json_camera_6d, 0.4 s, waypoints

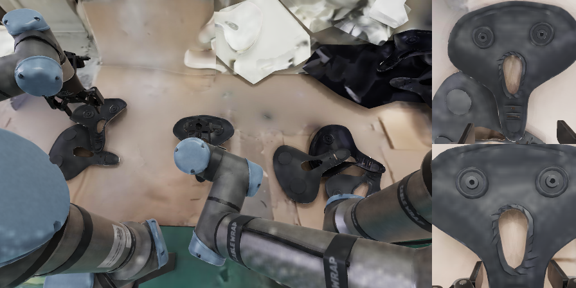R -49 38 741, 1 5 100, 100 3 -1, 71. L -446 -105 722, -10 51 85, 97 -12 19, 86. Camera 753, -3 -45 -89
{"right": {"position": [-0.049, 0.038, 0.741], "rotation": [0.033, -0.998, 0.045, 0.999, 0.033, -0.009], "gripper": 0.071}, "left": {"position": [-0.446, -0.105, 0.722], "rotation": [-0.201, -0.849, 0.488, 0.974, -0.120, 0.193], "gripper": 0.086}}

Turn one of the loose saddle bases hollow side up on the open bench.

{"right": {"position": [-0.041, 0.050, 0.772], "rotation": [0.032, -0.999, 0.043, 0.999, 0.031, -0.009], "gripper": 0.031}, "left": {"position": [-0.446, -0.105, 0.722], "rotation": [-0.202, -0.849, 0.488, 0.974, -0.120, 0.193], "gripper": 0.086}}
